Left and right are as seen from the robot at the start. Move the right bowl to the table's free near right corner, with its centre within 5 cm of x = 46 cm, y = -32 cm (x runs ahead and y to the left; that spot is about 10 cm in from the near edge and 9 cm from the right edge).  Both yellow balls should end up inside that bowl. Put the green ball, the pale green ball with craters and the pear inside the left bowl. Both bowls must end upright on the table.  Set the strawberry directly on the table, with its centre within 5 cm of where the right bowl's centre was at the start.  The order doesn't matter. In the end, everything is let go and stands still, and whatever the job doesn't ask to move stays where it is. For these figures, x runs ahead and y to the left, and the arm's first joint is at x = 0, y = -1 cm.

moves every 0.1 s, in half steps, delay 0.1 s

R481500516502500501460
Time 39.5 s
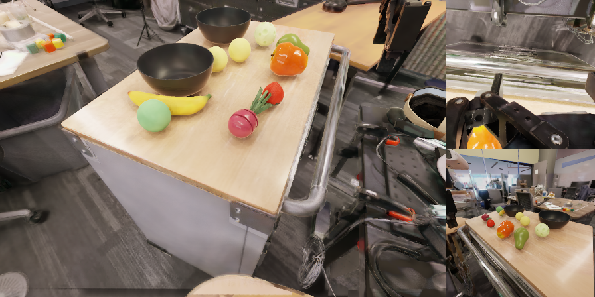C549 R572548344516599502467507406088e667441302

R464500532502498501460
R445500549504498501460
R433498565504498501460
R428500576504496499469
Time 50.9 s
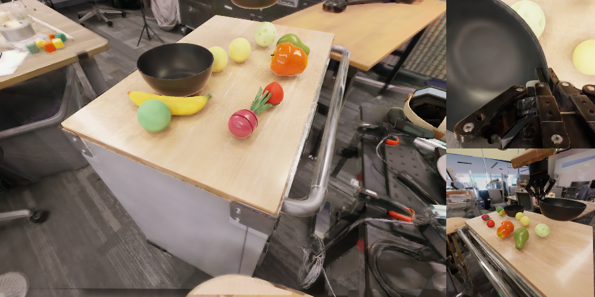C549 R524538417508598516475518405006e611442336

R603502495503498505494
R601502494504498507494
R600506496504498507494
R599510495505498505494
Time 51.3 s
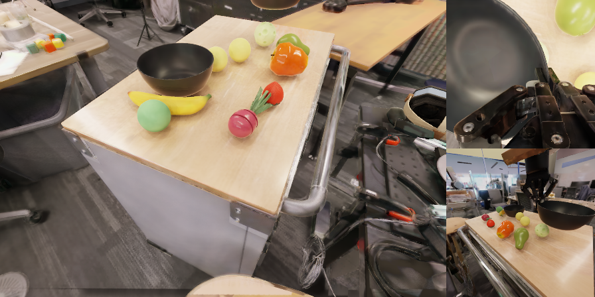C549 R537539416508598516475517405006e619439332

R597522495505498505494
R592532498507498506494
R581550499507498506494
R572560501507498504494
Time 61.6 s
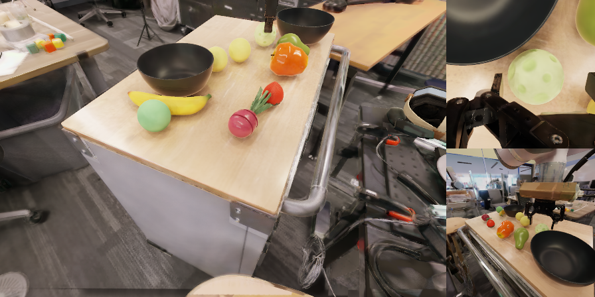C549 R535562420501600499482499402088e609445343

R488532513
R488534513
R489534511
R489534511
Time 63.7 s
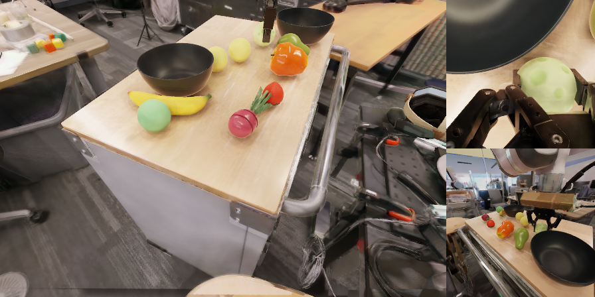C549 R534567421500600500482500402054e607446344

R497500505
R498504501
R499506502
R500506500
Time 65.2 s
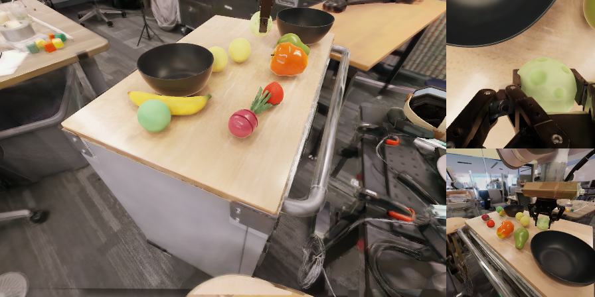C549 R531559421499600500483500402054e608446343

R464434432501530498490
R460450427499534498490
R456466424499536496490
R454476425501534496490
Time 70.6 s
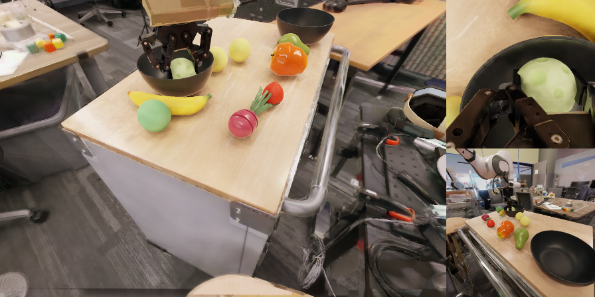C549 R480565360500600500410500456054e587454331

hold
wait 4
R502500501500500500523
R502500501500500500523
R500500500500500500523
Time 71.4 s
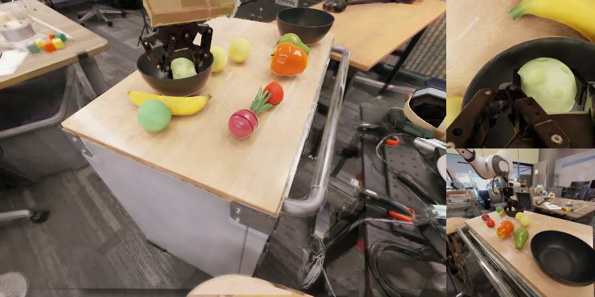C549 R480565360500600500410500456057e587454331

R500500500500500500516
R500500500500500500508
hold
hold
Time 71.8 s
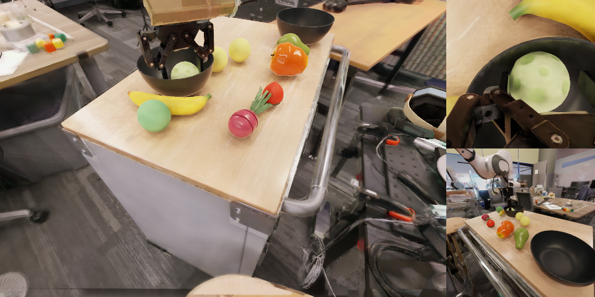C549 R481565360500600500410500456076e588454330

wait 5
R499480498
R497458495
R492440483500506500500
R491432473499510498500
R484440458499524498508
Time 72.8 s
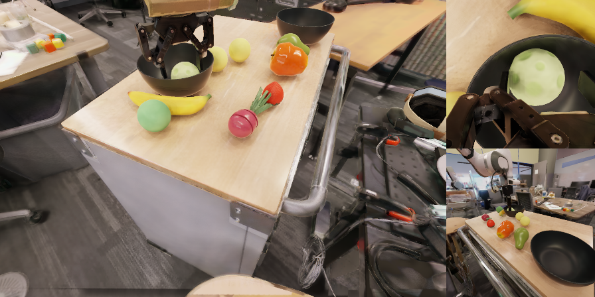C549 R480561359499600500410499457076e589452330

R479454449499536498508
R473474439499546498506
R471486432499548496500
R467494429499550496500
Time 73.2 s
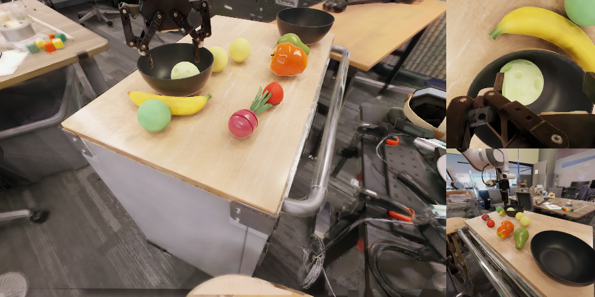C549 R478554350499600500403499476084e590451326

R463496428499550496500
R459498429499552498500
R458502433499548498500
R465506451499536498500
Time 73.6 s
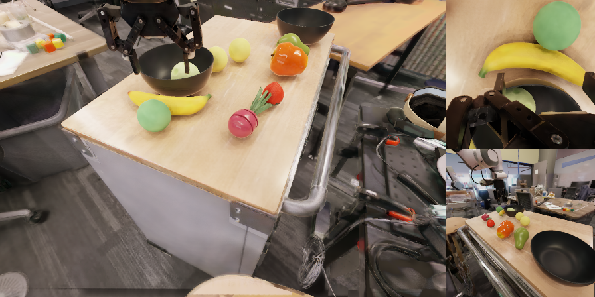C549 R475552340499600500400499498084e589451323

R467512460499534496500
R470514467497532495500
R469516469497532495500
R473514476497524497500
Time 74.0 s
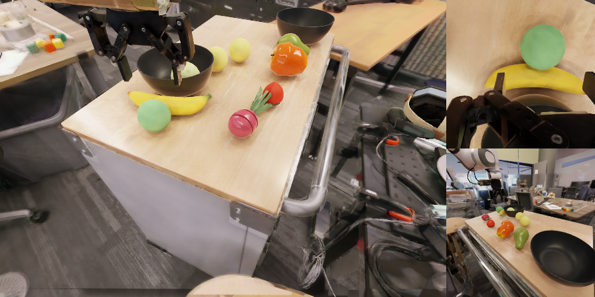C549 R472552333499600501401499515084e588452321

R476520481497516497500
R479522486497510497500
R479524486497508497500
R479526486499506498500
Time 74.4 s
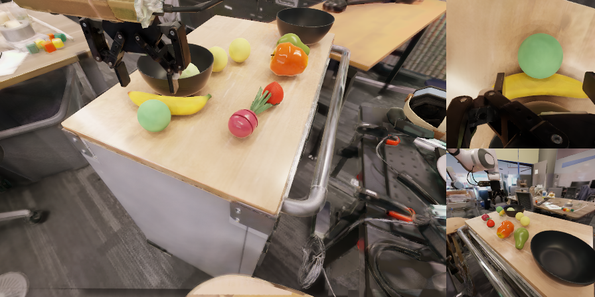C549 R471554331500600501403499523084e586453320

R477526486498506499500
R477526486
R476520489
R475516493
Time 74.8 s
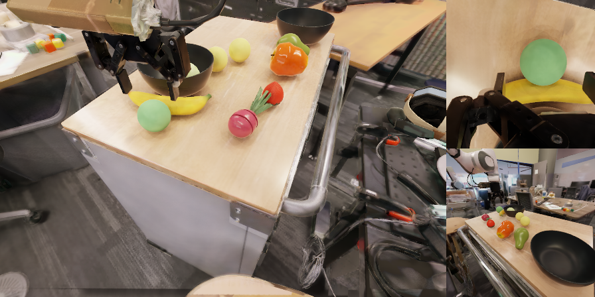C549 R472557330501600501403500525084e585454320

R476512496
R476510496
R476510496
R476510496
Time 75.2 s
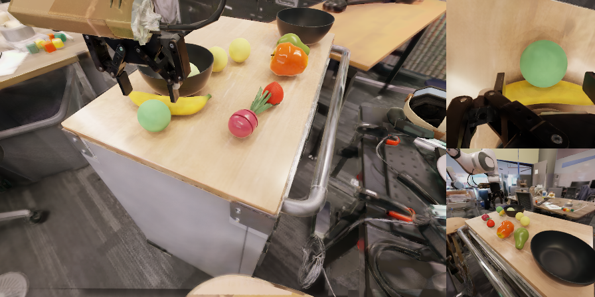C549 R471557330501600501403500525084e585454319

R479510494
R483508495
R489504495
R495500497
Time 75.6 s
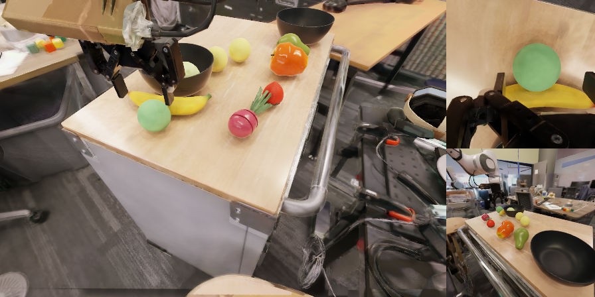C549 R469559329500600501403500525084e583456319

hold
R504496499
R504496499
R506498500
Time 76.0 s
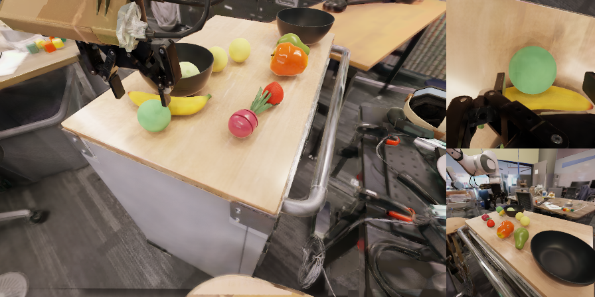C549 R468559329500600500403500526084e582456319

R506498500
R506498500
R506498500
R506498500
R506498500
R506498500
R506498500
R506498500
R506498500
R506498500
R506498500
R506504500
R508510500
R506516502
R506520502
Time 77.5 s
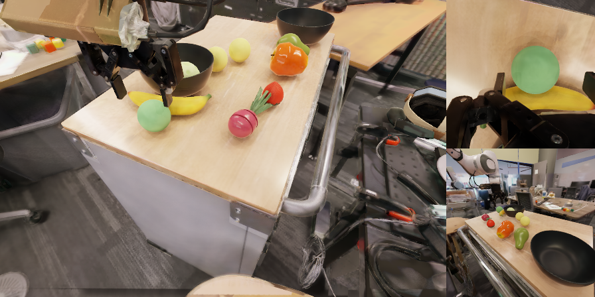C549 R469559329500600500403500526084e583456319

R501522502
R499522504
R495524503
R493524504
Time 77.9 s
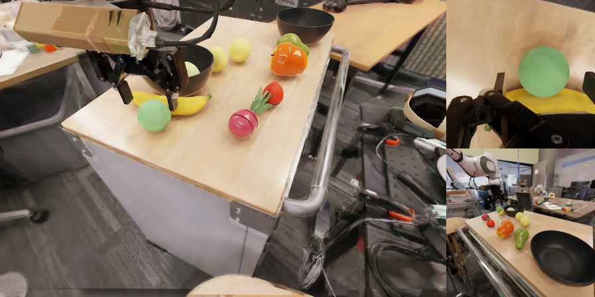C549 R471561329502600500403502526084e583456319

R491524504
R488526505
R488528505
R486530505
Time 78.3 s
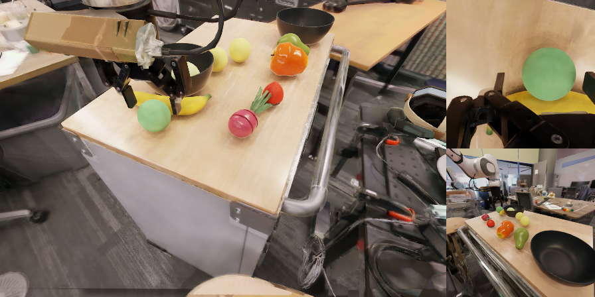C549 R472564329502600500403502526084e583456319

R484530504
R482532504
R482534504
R482534504
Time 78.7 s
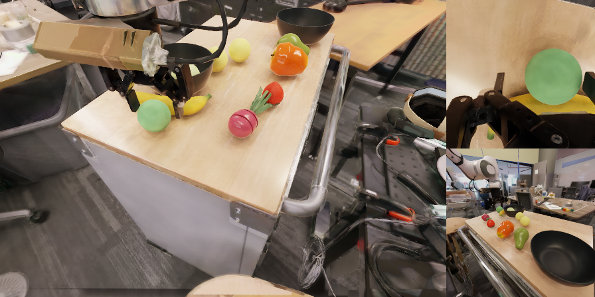C549 R472566329502600500403502526084e582456319

R482532504
R481526503
R480520505
R479514503499500504460
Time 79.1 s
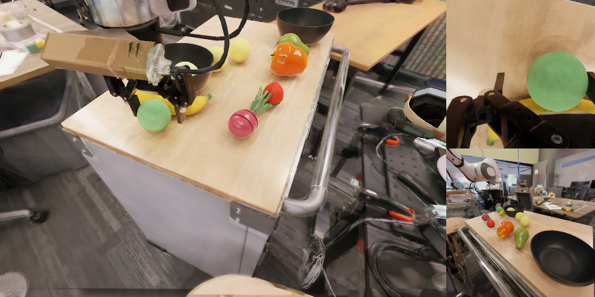C549 R473569329502600500403502526084e582457319

R479512503499500504460
R479510501499500504460
R479508501499500504460
R480502499501500504460
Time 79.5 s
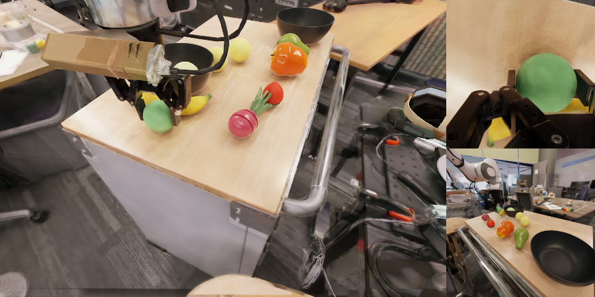C549 R473569329502600500404502526058e582457319

R481498495501498504460
R481494493501498504460
R481494495501500504460
R480494497501500504460
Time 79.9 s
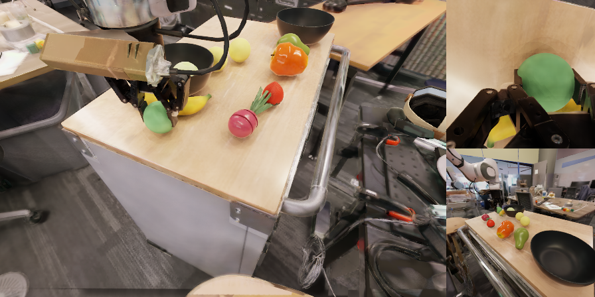C549 R473568328502600500403502526051e582457319

R482496499
R482498499
R484498500
R484500500
R484500500
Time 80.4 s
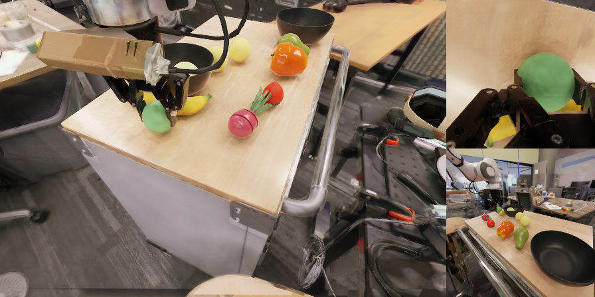C549 R472568328502600500403502526051e582457319

R485502500
R487504501
R491506502
R494508500
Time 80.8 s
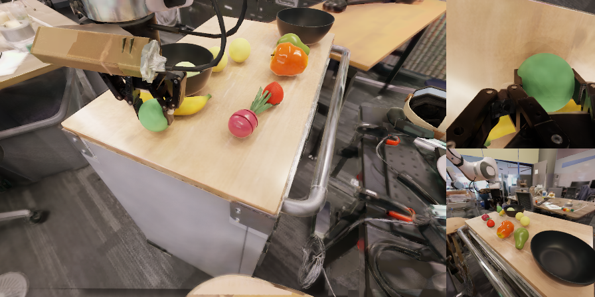C549 R471567328500600500403500526051e582457319

R496508501
R496506501
hold
hold
